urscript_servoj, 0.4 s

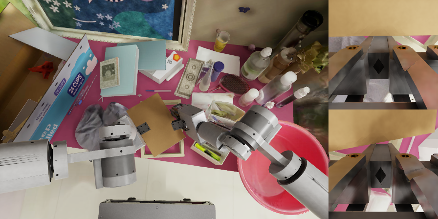R joints 141 -80 -131 -64 35 61 -66, 566 -72 61, 44 33 -83, 76 35 55, 0. L joints 17 94 9 -55 -74 66 -24, 479 58 56, 13 2 -99, -84 -53 -12, 0. Camera 371 -45 775, 27 1 -96, 1 -100 -1
servoj([2.4610, -1.3955, -2.2836, -1.1130, 0.6066, 1.0727, -1.1474]) # right
rq_move(255) # right
servoj([0.2905, 1.6376, 0.1484, -0.9531, -1.2964, 1.1583, -0.4201]) # left
rq_move(255) # left

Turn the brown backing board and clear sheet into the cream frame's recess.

servoj([2.3789, -1.4238, -2.2618, -1.2248, 0.3854, 1.1091, -0.9125]) # right
servoj([0.2841, 1.6315, 0.1855, -0.9804, -1.2521, 1.1308, -0.3111]) # left
